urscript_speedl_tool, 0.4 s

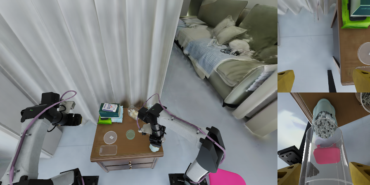R 128 669 277, 22 97 -9, 35 0 94, 59. L -372 584 343, -1 91 41, 100 0 2, 73. Camera 822, 1 71 70, 100 -2 0

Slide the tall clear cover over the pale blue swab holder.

speedl(in_tool([0.000, 0.000, 0.042, 0.02, 0.00, -0.03]), a=5) # right
rq_move(133) # right
speedl(in_tool([0.000, 0.000, 0.000, 0.00, 0.00, 0.00]), a=5) # left
rq_move(57) # left
